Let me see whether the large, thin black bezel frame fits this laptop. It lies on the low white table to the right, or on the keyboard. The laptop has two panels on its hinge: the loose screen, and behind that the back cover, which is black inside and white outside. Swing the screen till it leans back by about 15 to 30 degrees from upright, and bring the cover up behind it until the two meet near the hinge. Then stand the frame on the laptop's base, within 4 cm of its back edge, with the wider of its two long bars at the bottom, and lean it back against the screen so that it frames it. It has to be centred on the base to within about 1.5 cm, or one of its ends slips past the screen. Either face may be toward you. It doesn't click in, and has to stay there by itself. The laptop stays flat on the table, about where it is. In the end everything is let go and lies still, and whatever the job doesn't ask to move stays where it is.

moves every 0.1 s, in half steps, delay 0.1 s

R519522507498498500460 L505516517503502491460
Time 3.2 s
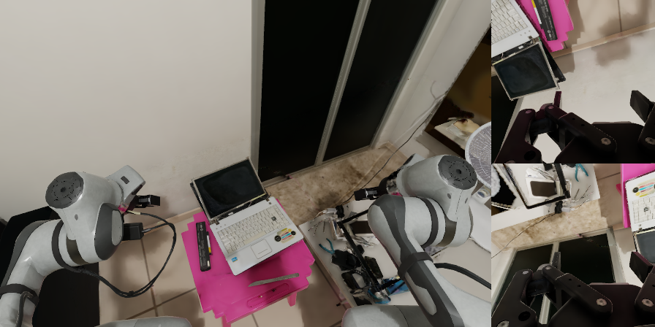C547 R598668374498588548400503491087e593625224 L419668364498587550400502493087e440625215

R537544516496496501460 L509534537505506483460
R551558523496494501460 L511546551508508478460
R547554524496494501460 L511542549508508478470
R544552519496494501470 L512536543508508478481
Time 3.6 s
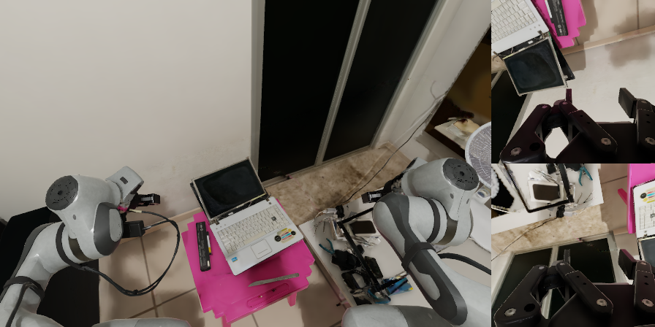C547 R607678377496589545401502487054e594620229 L421675372512584553401516497053e434620220

R546552518496496501480 L512538543506508479491
R546554520496496501490 L512540547509508480500
R547554522494494501500 L513540549509506480500
R547552522494494501500 L510540545508506478500
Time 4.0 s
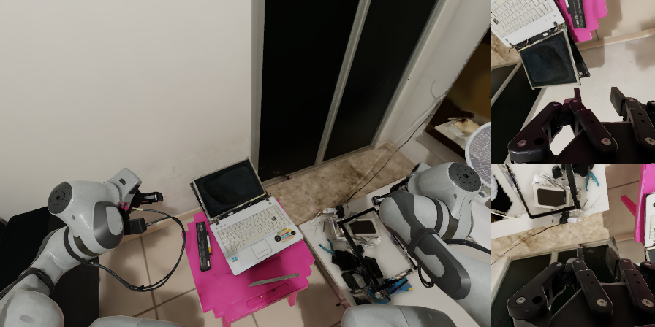C547 R616689380494591541401501484034e597614238 L423683381526578556405530503043e422615229

R545550523496494501500 L510540545506508479500
R544552521496494501500 L510538547508508478500
R544554519496494501500 L509538549509508480500
R545552523496494501500 L510538547509506480500
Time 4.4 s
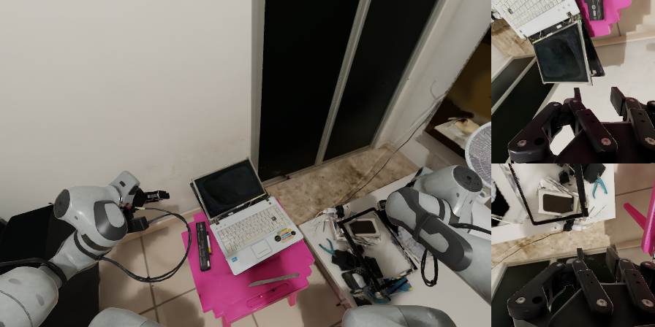C547 R625700384492592538402500480034e601607250 L426691389541571558411544509043e408613241

R542552521496494501500 L508538547508506478500
R542554521496496501500 L508538547508508478500
R542554521496496501500 L508540547508508478500
R542556521496494503500 L510538547508506478500
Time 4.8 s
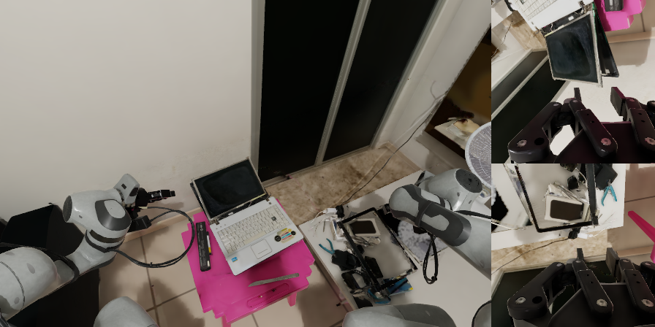C547 R634711387491594534403499477034e605603264 L428700398553561559419556516043e392617254

R542556519496494503500 L510538545508506478500
R542556519496494501500 L508540545509508480500
R540556519496494501500 L507538550508508478500
R540556519496496501500 L508538547506506479500
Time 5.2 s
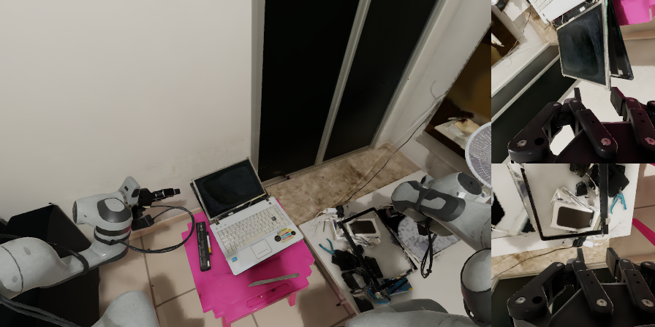C547 R642723390488595531404497473034e607601281 L430708407564549559429566523043e377628266

R542558519496496501500 L510538547506506479500e443572557
R540560517496494501500 L508538545509506480500
R542558517496494501500 L506538546509506480500
R540556519496494501500 L508540545508506478500
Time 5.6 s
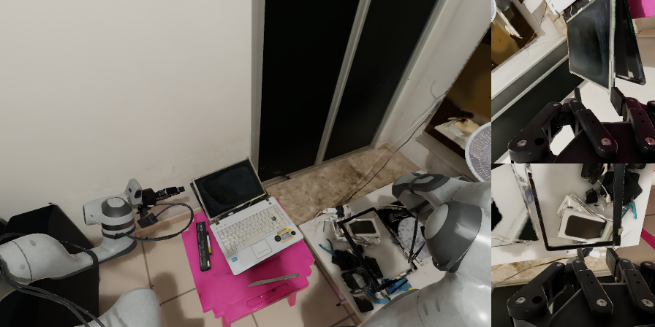C547 R651735393487595527405496470034e602602304 L432716416573535558441575529043e366644277

R538558520496494501500 L508538545508508478500
R537560516496496501500 L508538545507508481500
R537558514496496503500 L506540548507508481500
R535560514496496503500 L508538547507508481500
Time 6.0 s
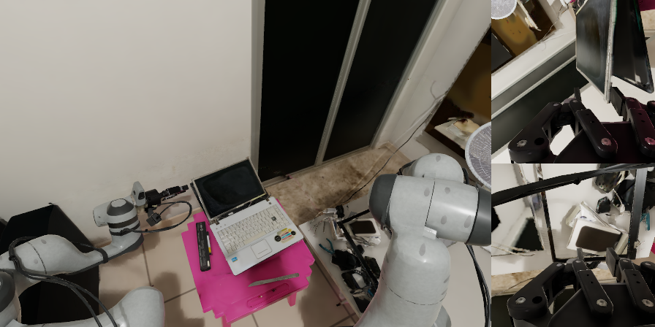C547 R658747396486596523406495467034e592611328 L434724425580521556454581535043e360661286

R537562516496494501500 L508540545508506478500
R537562516496494501500 L503526526506504489500
R535560516496496501500 L499506508
R537562514496496501500 L495490497
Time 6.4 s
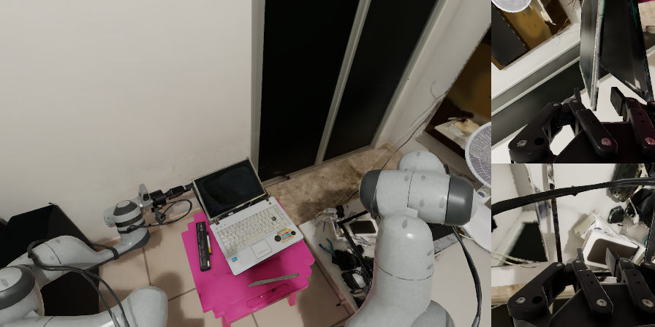C547 R666760398485597519407493464034e596622341 L435729431583512554462583540043e359672292

R537562516496494501500 L499494496
R535560516496494501500
R535556514
R522536510498498502500
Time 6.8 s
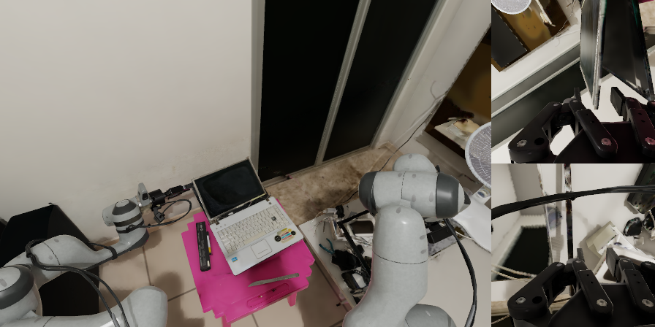C547 R673772400485598515408492461034e601632350 L435729430584512553462584540043e359671292

R516528509
R516524509498496500500
R517530505
R515526505
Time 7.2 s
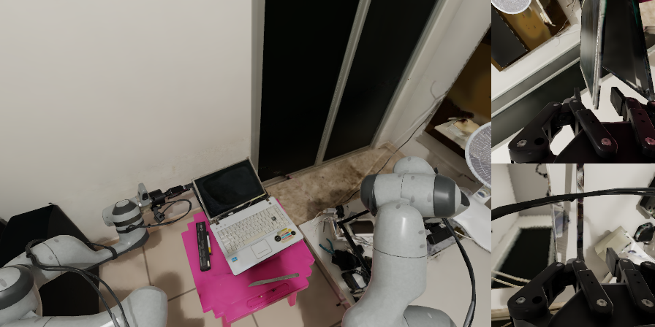C547 R676778401484598513409491459034e604638353 L435729430584512554462584540043e359671292

R511518506
R509514505500498500500
R507516503
R507514505
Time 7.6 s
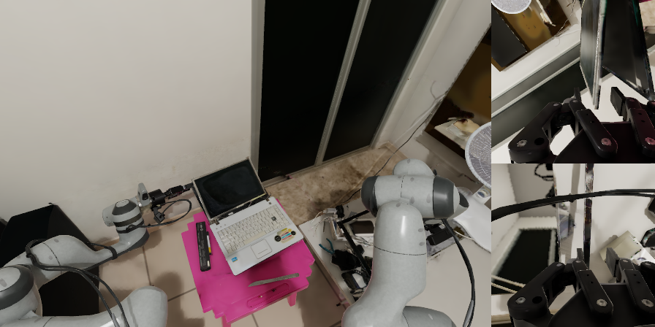C547 R678781402484598513410491458034e607641355 L435729430584512554462584540043e359671292

R509514505498500502500
R509512505
R506508501
hold
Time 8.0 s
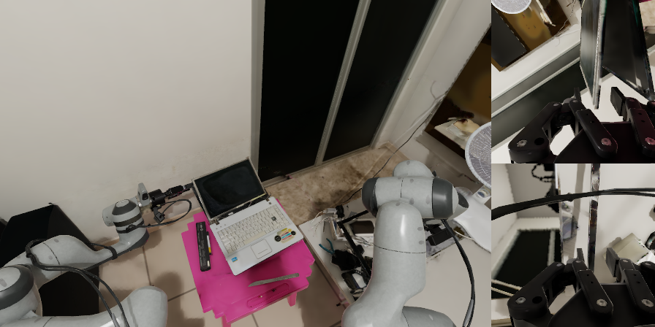C547 R680783402483598512410490458034e608644356 L435729430584512554462584540043e359671292

hold
hold
R492514501502498500500 L515506514500498500500
R485528505 L529514525500496502500
R485536505504500501500 L543514535
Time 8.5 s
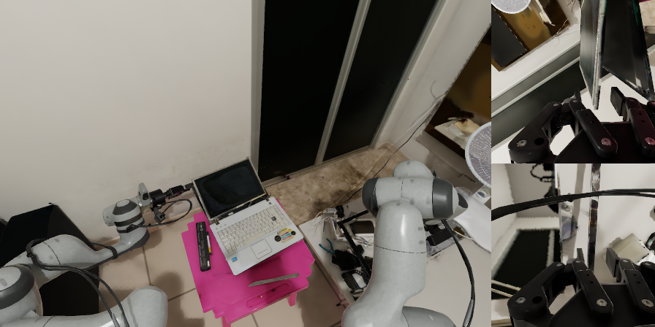C547 R678786403483598513410490457034e608645356 L438730432583513554461583540043e360672294

R489536504 L542510533
R497528507 L520502519502498498460
R499524506 L503500506502498498460
R497524507 L496500499502500498460e500494498
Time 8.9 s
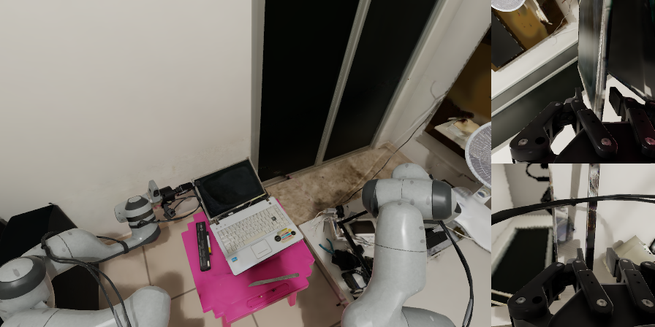C547 R676792403482597514410489458034e610648357 L443731437582512556461583539030e361675300

R497524505 L500498498500502500470e502486502
R501516504 L502500500500500500480
R503506504 L500502502500500500491
R503498504502498500466 L503492495507500503492
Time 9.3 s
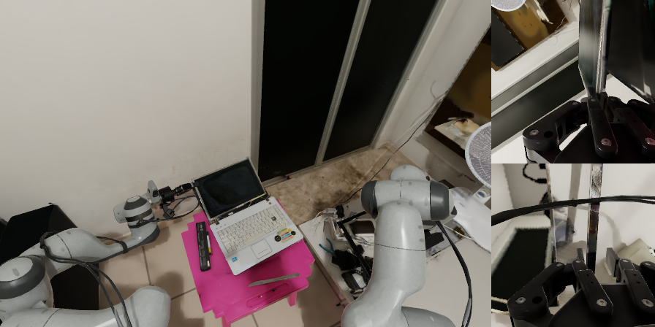C547 R676795404482597514410490458034e610650358 L443731436582512555461583540007e361674299

R502500502502500500466 L506482491511500506492
R500500500502500500469 L513466479518500509492
R500500500502500500480 L519450468524502512492
R498500500500500500488 L523444459529502513492
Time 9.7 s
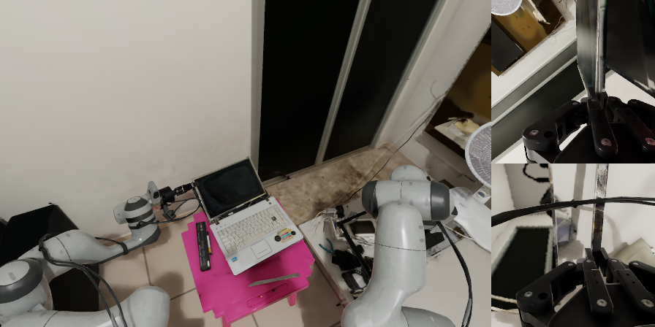C547 R676795404482597515410490457012e610650358 L444727434581512557455574549007e360675296

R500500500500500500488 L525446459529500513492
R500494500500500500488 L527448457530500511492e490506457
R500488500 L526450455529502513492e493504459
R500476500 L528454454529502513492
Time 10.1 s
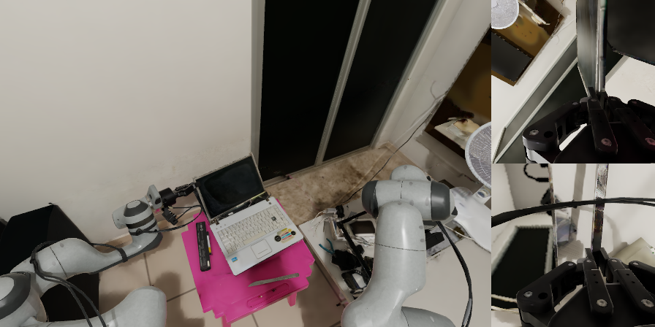C547 R676794404482597515410490457012e610649357 L448719426580509559447557563007e358677288

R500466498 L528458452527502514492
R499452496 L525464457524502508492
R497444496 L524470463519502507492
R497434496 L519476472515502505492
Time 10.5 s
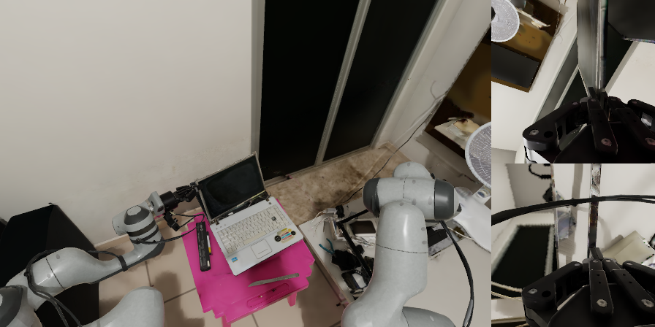C547 R676785405483597515410491457000e609643355 L452713419580507560443541571007e357679282

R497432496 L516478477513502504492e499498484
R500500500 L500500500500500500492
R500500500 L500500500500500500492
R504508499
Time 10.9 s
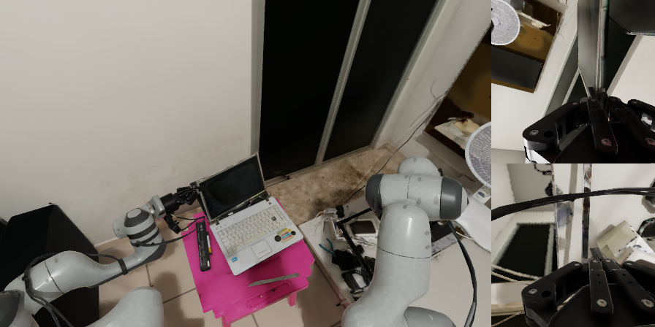C547 R675781404482597514410490457000e607637352 L453712417579506561442538572007e357679280

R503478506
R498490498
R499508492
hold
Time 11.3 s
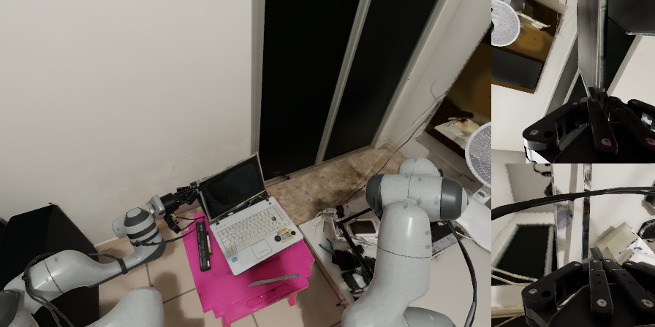C547 R676779404482597514410490457000e608638352 L453712417579506561442537572007e357679280

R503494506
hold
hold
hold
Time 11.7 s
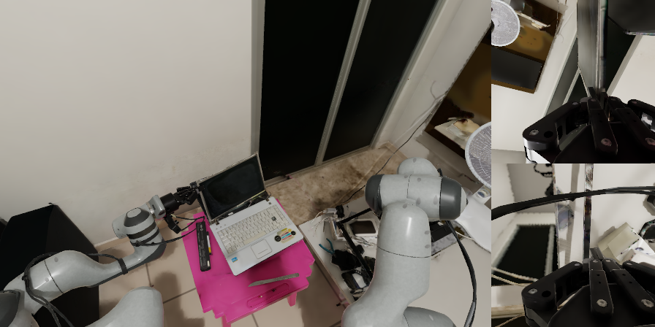C547 R676778405482597515410490457000e608638353 L453712417579506561442537572007e357679280

hold
R500510498502500500536 L505496493505500503492
R499520496502500500536 L508492486509500505492
R501528494502500500533 L508492486507500503492
R501530496500500500523 L506494489
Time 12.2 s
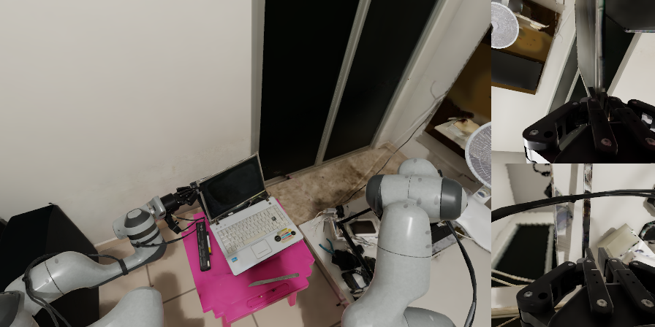C547 R676781404482597515410490457022e609639353 L454712416579506561440532573008e357680279

R502528500500500500514 L503496493500502500536
R504528499 L503496495500502500536
R502528500 L485496482498502498535
R500528502 L463500472495500497525
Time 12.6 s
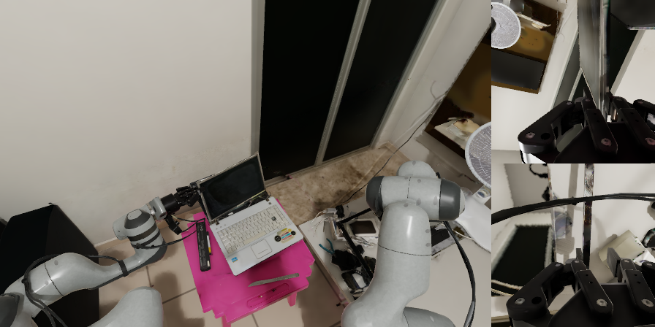C547 R675786403482597515410490457036e610643355 L454711415579506561441533574028e357679276

R497530507 L453496462497500496515e502450443
R497532507 L455496463497502496505e505450446
R499530506 L462508493488504492500
R499528506 L465518518479504487500
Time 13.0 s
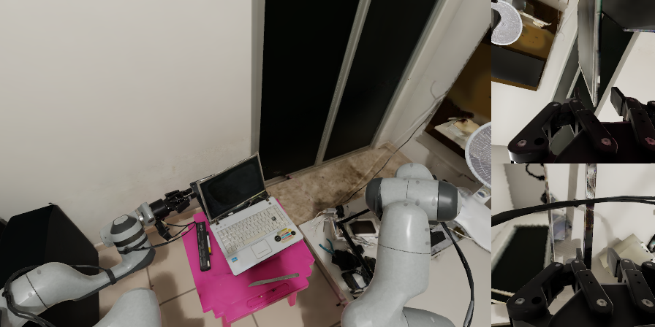C547 R674792403482597515410490457036e611646356 L444710409580505560443539572044e358672270

R501518506 L465532543474504482500
R501508504 L468536550472506481500
R502500502502498498464 L467538555472508481500
R502500502500498498464 L466540551470506479500
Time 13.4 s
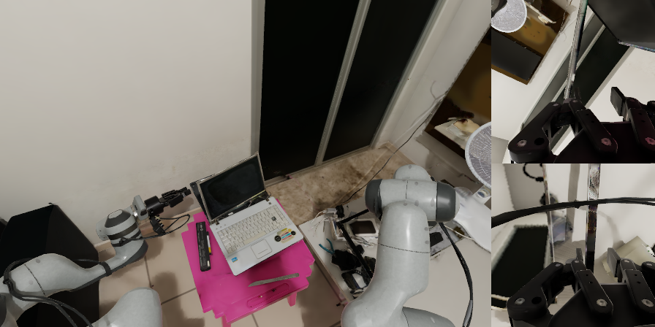C547 R674794404482597515411490456033e612648357 L437717418582505557452560564044e358668277

R502502500500500500467 L470542546470504479500
R500502500500502500477 L473544543470504481500
R500502500500500500487 L477550541470504481500
R500502500500500500488 L479552542470504481500
